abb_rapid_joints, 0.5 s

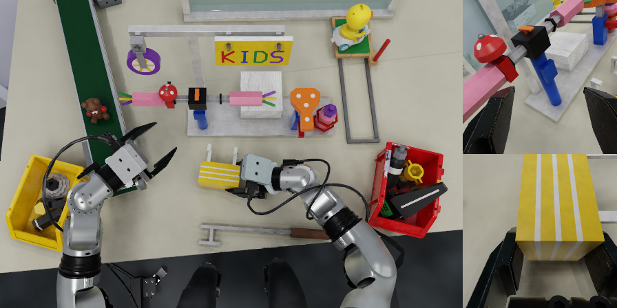R joints -48 -38 44 15 33 16 48, 318 10 22, 13 86 -50, 99 -15 0, 46. L joints -31 49 0 -3 -24 17 -46, 365 139 155, 68 -70 -21, -72 -60 -33, 55. Camera 138 14 821, 28 0 -96, -2 -100 0
T_ROB_R: MoveAbsJ [-48.2,-38.0,43.7,14.6,32.7,15.5,48.1], vmax, fine, tool0;
T_ROB_R: g_MoveTo 45.9;
T_ROB_L: MoveAbsJ [-31.1,48.6,0.0,-3.2,-23.7,16.6,-46.5], vmax, fine, tool0;
T_ROB_L: g_MoveTo 55.1;

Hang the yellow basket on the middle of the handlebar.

T_ROB_R: g_MoveTo 35.4;
T_ROB_L: MoveAbsJ [-21.1,36.6,7.5,-2.1,-43.7,18.0,-50.8], vmax, fine, tool0;
T_ROB_L: g_MoveTo 56.3;
